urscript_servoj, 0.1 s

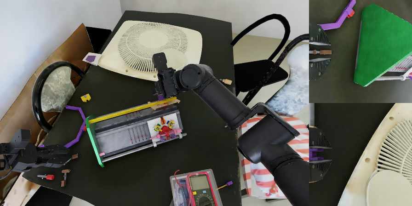R joints -69 -5 47 -51 -82 59 -44, 674 -16 85, 52 10 -85, 20 -98 0, 25. L joints -75 85 -97 -81 46 -6 -59, 421 401 51, 22 -61 -76, -94 -34 0, 28. Camera 142 78 750, 57 -8 -82, -13 -99 0
servoj([-1.1981, -0.0913, 0.8247, -0.8878, -1.4239, 1.0347, -0.7626]) # right
rq_move(197) # right
servoj([-1.3005, 1.4778, -1.6976, -1.4174, 0.7949, -0.1077, -1.0376]) # left
rq_move(189) # left

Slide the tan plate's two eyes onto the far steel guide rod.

servoj([-1.2045, -0.0815, 0.8225, -0.8684, -1.4299, 1.0312, -0.7653]) # right
rq_move(255) # right
rq_move(188) # left
